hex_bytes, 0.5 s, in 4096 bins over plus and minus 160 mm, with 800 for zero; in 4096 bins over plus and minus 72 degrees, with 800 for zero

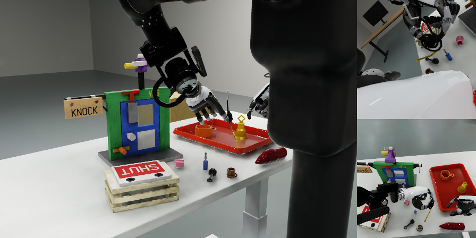R 234 235 965, -65 32 -69, -43 59 68, 54, tips -28 97 193, -35 176 214, -42 112 160, -63 117 152, -84 123 145. L 143 246 947, 81 59 0, -5 7 100, 20, tips 22 121 188, 24 179 198, 32 129 148, 54 134 141, 75 138 136. Camera 391, 0 25 97, 100 0 0

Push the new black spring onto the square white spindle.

6828318EC87A6894E55CC8008008008008008008008008008008008008008008003AE8BC3586C576EA10FFF800800800800800800800800800800800800800800800
